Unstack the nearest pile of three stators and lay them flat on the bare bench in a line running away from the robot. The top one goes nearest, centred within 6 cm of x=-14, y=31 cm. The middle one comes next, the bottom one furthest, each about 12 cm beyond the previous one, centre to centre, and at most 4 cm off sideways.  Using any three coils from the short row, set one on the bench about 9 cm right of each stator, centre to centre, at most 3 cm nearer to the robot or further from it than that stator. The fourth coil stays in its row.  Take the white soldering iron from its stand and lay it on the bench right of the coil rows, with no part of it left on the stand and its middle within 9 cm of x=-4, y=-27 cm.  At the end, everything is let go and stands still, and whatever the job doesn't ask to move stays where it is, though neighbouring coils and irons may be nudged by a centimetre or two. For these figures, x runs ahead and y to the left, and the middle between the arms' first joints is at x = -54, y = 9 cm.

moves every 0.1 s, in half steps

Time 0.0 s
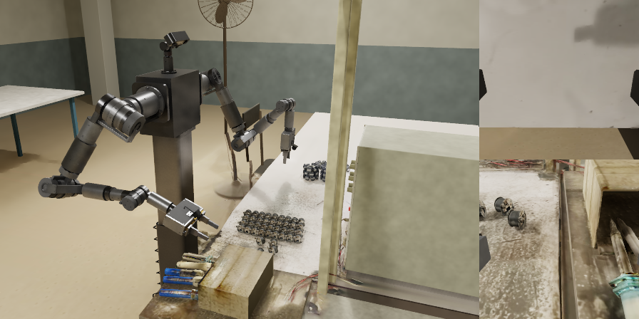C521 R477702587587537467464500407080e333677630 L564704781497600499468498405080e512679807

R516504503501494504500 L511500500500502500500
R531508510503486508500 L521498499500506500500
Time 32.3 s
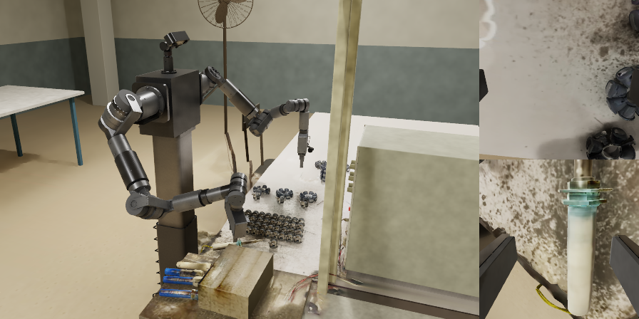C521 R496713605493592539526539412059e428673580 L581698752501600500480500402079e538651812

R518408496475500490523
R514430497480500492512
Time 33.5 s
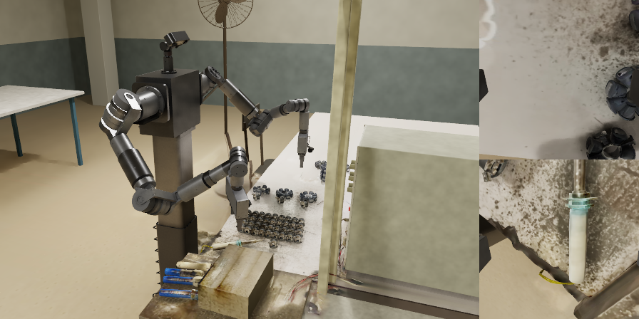C521 R498700605498596527528526408080e434669579 L581698752501600500480500402079e538651812

hold
hold
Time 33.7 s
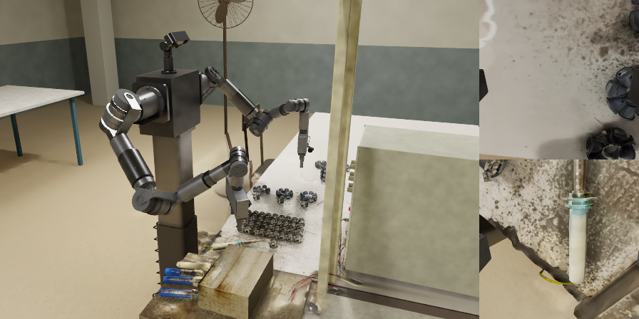C521 R498700605498596527528526408080e434669579 L581698752501600500480500402079e538651812

hold
hold
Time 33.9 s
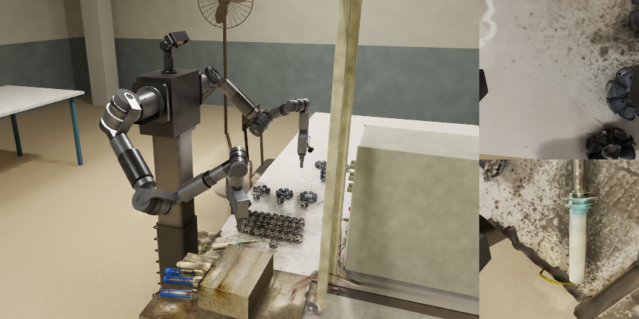C521 R498700605498596527528526408080e434669579 L581698752501600500480500402079e538651812

done
